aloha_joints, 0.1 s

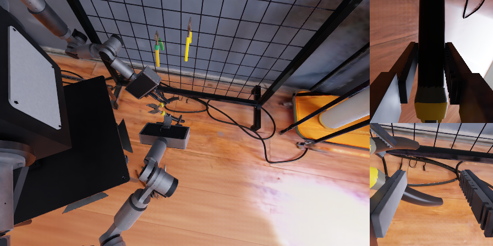R joints 114 -78 -109 -106 45 74 -34, 400 -73 335, 49 65 -58, 85 -51 15, 42. L joints -95 -79 -55 118 -17 -65 77, 393 37 278, 55 -55 -63, 64 -22 74, 19. Camera 317 -353 991, 16 34 -93, 93 -36 3
[-1.662, -1.381, -0.952, 2.061, -0.289, -1.133, 1.337, 0.20, 1.998, -1.369, -1.901, -1.847, 0.784, 1.297, -0.594, 0.45]

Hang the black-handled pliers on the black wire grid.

[-1.678, -1.411, -0.971, 2.080, -0.307, -1.250, 1.293, 0.00, 1.924, -1.222, -1.961, -1.843, 1.003, 1.067, -0.923, 0.45]
